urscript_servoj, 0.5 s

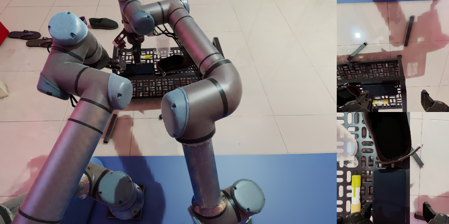R joints 118 -57 53 -84 -91 -69, 574 218 308, -1 -1 -100, -99 -12 1, 87. L joints 72 -126 112 -103 -81 -16, 376 291 435, 48 0 -88, -2 100 -1, 87. Camera -177 37 985, 56 3 -83, 5 -100 0
servoj([2.0526, -1.0031, 0.9190, -1.4728, -1.5818, -1.1983]) # right
rq_move(2) # right
servoj([1.2585, -2.2002, 1.9574, -1.7975, -1.4221, -0.2812]) # left
rq_move(0) # left

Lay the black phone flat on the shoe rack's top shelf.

servoj([2.0443, -1.1787, 0.9890, -1.3729, -1.5819, -1.2063]) # right
rq_move(0) # right
